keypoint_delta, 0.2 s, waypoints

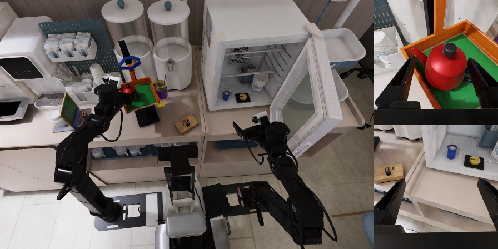R 236 704 441, -34 32 88, 93 0 36, 99. L -279 675 586, 15 37 91, 98 5 -18, 71. Camera 917, -1 86 52, 100 2 0

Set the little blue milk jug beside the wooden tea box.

R499508536499501501508502501 L504498502505502499496501501
